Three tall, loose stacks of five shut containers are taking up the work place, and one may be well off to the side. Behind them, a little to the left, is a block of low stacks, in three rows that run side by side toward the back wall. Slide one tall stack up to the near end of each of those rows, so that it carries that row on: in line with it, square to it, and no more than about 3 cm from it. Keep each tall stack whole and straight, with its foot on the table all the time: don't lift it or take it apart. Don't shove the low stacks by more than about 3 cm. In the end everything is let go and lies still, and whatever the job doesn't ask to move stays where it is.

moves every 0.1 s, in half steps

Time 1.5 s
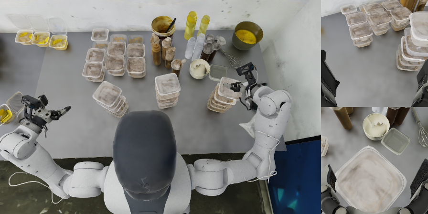C571 R592696359467557575591496542121e613710252 L375691328536528589593502462121e377733228

R480494497502496500460 L502512498490498504460
R458490494504492500460 L504524496480496505460
R423484486508486502467e507488484 L508544496465494510468e458448456
R395482483510482502486e509484480 L510562496455490512487e446426450
R383494477510478498500 L512580497451486514500
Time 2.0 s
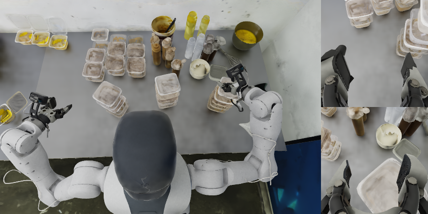C571 R577692357460553575587495550076e614709250 L376699327529549582595498468077e371725222

R377502474512476501500 L514586499451484514500
R379518473512476505500 L520588503460484510500e463432480
R383532473512478505500e488534491 L522590507468484509500e467430478
R395554471510478506500e479550481 L520602507474482507500
R409574470506480508500 L522604509482482505500
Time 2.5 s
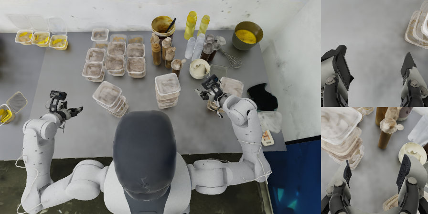C571 R548697351444543571575490565076e611716249 L379722329510574566599498487076e363711218

R425592473503482512500 L524608507494482504500
R437602473503482514500 L526610507502484502500e507494470
R453614476501486516500 L530612497508486500500e518504457
R463622478499488518500 L529612487512488503500
R473626481499488518500 L537604474518490503500
